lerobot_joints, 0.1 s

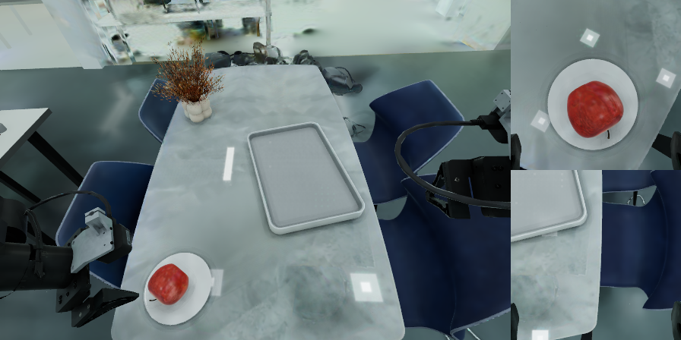R joints -12 76 98 -84 -6 -11, 274 -270 319, 48 1 -88, 1 -100 -1, 98. L joints 37 75 65 -86 34 99, 201 262 190, 26 -50 -83, -88 -48 1, 98. Camera 71 7 616, 64 7 -77, 4 -100 -5
{"right_j1.pos": -11.9, "right_j2.pos": 76.3, "right_j3.pos": 98.1, "right_j4.pos": -83.9, "right_j5.pos": -6.2, "right_j6.pos": -10.9, "right_grip.pos": 100, "left_j1.pos": 36.5, "left_j2.pos": 75.0, "left_j3.pos": 65.3, "left_j4.pos": -86.3, "left_j5.pos": 33.9, "left_j6.pos": 99.3, "left_grip.pos": 99}

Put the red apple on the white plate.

{"done": true}
